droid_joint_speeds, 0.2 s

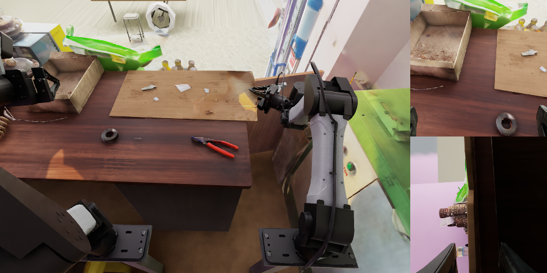R joints -10 158 89 68 -70 91, 558 -179 1, 50 86 -1, -4 1 -100, 35. L joints 47 59 56 -35 33 22, 271 397 258, 85 12 -51, 14 -99 1, 97. Camera -96 -8 543, 62 2 -79, 2 -100 -1

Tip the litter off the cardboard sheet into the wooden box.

[0.00, 0.00, 0.00, 0.00, 0.00, 0.00, 1.00, 0.00, 0.01, 0.01, -0.02, 0.01, 0.01, 0.00]
